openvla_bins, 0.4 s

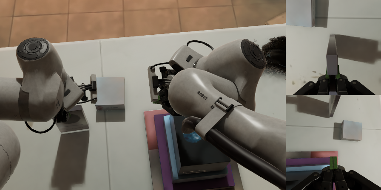R 42 14 931, -51 28 81, -14 -96 25, 2. L -233 51 1019, 0 44 90, 15 89 -43, 13. Camera 1104, 0 -43 -90

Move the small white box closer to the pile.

86 116 135 125 122 128 0 131 135 137 128 128 128 0
